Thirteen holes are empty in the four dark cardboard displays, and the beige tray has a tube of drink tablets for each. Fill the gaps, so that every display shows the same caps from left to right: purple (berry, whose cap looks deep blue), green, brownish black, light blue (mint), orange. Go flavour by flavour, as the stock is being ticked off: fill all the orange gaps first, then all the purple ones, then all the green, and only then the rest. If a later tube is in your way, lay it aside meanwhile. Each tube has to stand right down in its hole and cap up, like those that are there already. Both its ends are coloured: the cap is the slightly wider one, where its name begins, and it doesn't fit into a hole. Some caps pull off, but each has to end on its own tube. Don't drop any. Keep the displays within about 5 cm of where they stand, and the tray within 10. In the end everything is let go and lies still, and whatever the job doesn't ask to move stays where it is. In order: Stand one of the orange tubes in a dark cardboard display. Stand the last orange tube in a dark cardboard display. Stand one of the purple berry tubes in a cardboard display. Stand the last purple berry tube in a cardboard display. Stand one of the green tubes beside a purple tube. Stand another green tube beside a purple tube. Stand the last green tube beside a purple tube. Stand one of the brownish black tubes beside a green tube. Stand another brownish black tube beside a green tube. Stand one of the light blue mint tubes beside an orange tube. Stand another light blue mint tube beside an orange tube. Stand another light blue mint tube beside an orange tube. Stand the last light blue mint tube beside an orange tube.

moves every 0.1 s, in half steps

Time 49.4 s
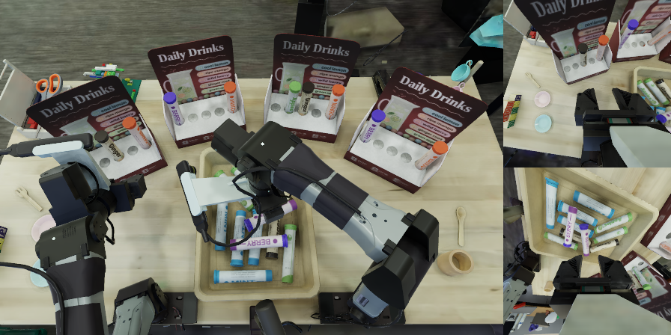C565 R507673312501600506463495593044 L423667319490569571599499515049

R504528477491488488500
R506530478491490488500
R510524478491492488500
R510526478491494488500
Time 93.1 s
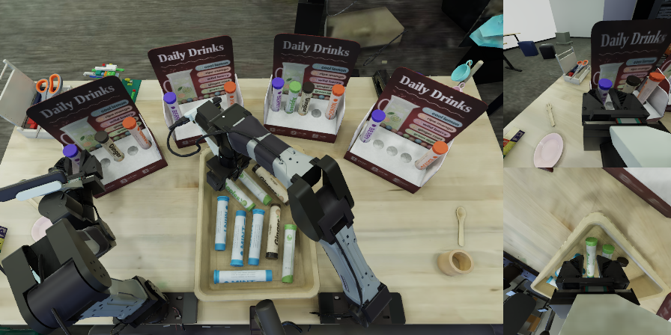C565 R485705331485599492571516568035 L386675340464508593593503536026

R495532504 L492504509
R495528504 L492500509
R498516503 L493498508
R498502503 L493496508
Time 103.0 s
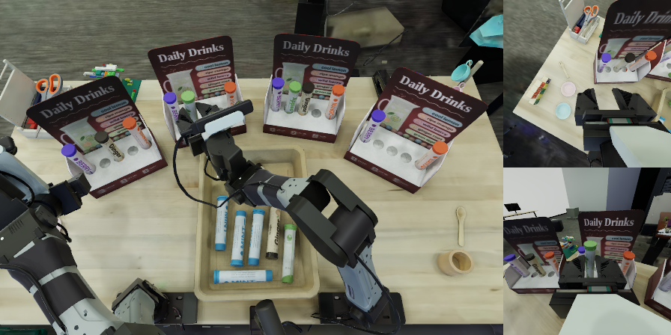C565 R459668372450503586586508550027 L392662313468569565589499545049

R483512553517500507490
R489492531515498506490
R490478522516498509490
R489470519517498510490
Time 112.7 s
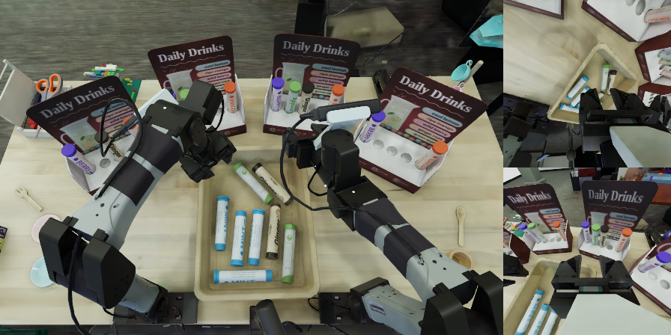C565 R534669354477541588597509521048 L480673331513597518575478562036

R568524454481508493500 L557524477478492499500
R564528449479506492500 L544528479479492500500
R564534445475506490500 L539528485482490499500
R582530439475508490500 L545534489484490500500
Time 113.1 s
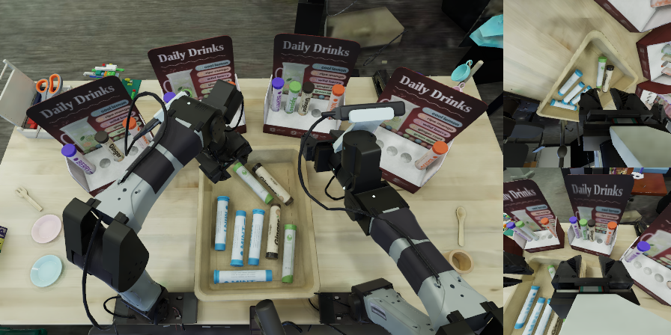C565 R545669349483547587599509514048 L489676331516598512573480565036

R560522449481506493500 L534530485486494501500
R558518448481504493500 L523532488487496502500
R560520444479504492500 L511532493491496504500
R575512437479508492500 L507540495491496504500
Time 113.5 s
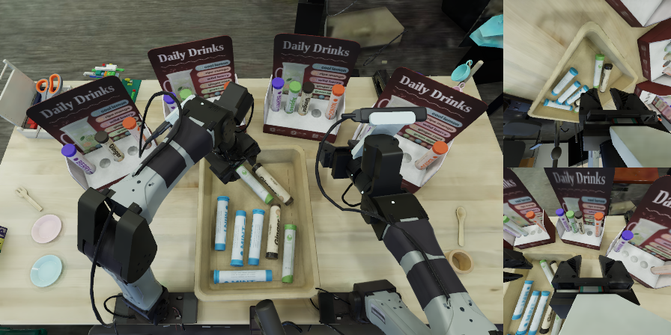C565 R556671343489554583599508507048 L493680332519598510572479567036

R554502450485506494500 L503536490490496506500
R548496449487504495500 L498536487489498507500
R551500444485504494500 L494538483489498507500
R568502435481508493500 L490542481488500509500
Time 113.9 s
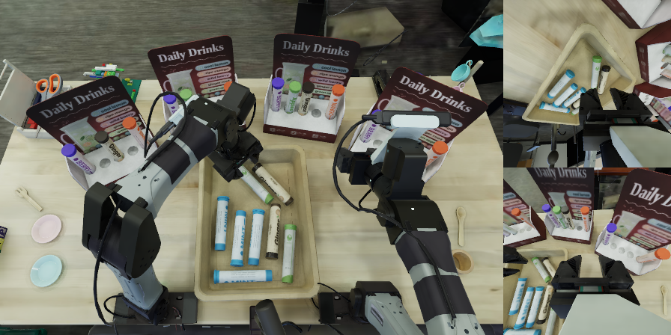C565 R567670337496559581600507500048 L495682335520597511571478567036

R547500446485504494500 L488538477488500509500
R541502445484504495500 L488532477488500509500
R540506442484504495500 L487528474488498509500
R548506437484506495500 L488526472488500509500
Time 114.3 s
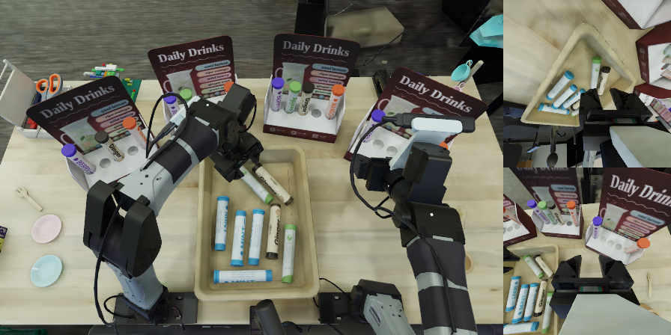C565 R576669331502564577600505493048 L495684335520597512571477567036

R532500449489502496500 L486526471488500509500
R520500454490500497500 L486526471487498511500
R514502460489498498500 L486522476488498509500
R516502461489500498500 L488514481491500508500
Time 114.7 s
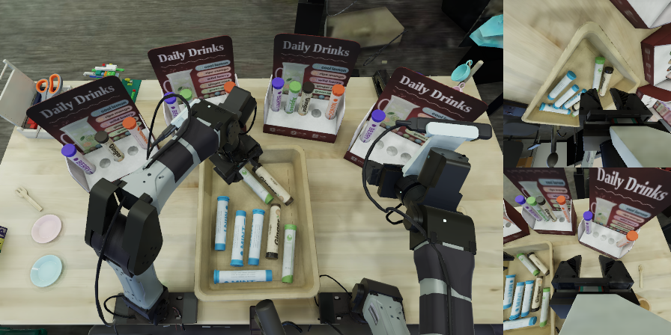C565 R581669326506567574599503489048 L494686334518598509571481568036

R514498464492500498500 L491508483494500506500
R507500467492498498500 L494502490
R503500471494498499500 L496500495
R502498473
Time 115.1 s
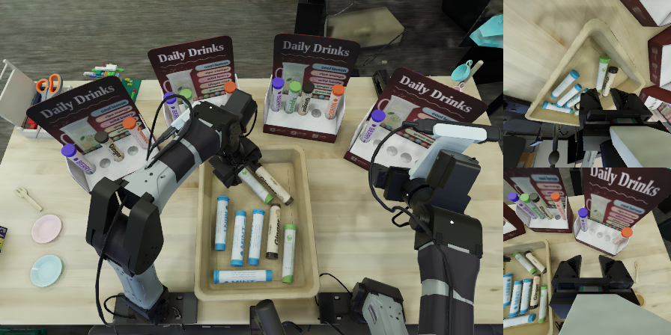C565 R584669323508569572599502487048 L494687332516599506571484568036

R503498474496498500500 L499496502
R507496472496500500500 L501496503
R503496474 L501496503
R499496478 L501496503
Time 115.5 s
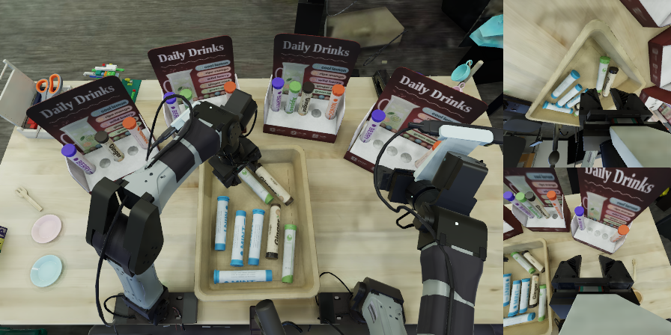C565 R586669321509569571599502485048 L493687332516599506571485568036

R492498482 L501496503
R491496483 L501496503
R493496484 L501496503
R493496484 L501496503
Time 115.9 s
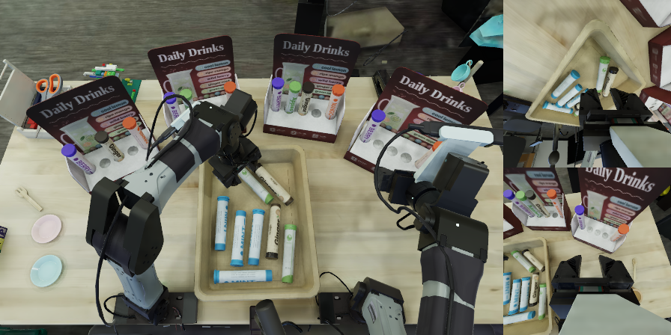C565 R586669320509570571599502486048 L493687332516599506571485568036

R494496487 L502496501
R495500493 L502496501
R498502496 L501496503
L501496503
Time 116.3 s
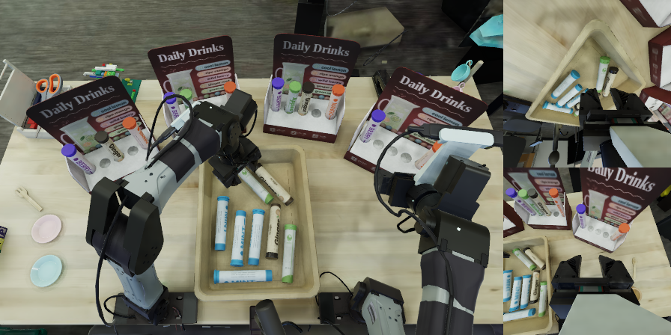C565 R585668319508570571599502487048 L493687332516599506571485568036

L501496503
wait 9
L503512506502500497500
L506526510503500495500
L511550518508502491500
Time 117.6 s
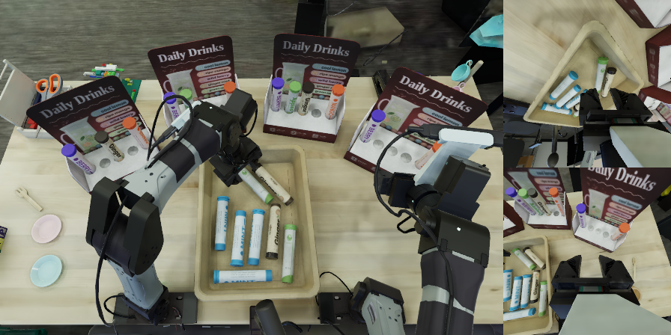C565 R585668319508570571599502487048 L494688333517598508571482568036

L511568518506504490500
L512570519507504488500
L513558526508504486500
L511554525508504486500
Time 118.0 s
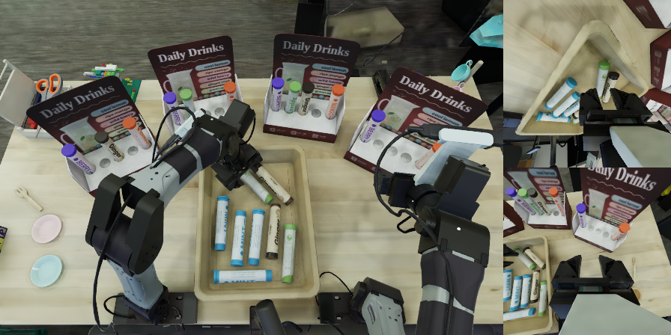C565 R585668319508570571599502487048 L495696334521597511571478567036

L508550518507504488500
L506548513505504491500
L505544507504504493500
L505540507501504494500
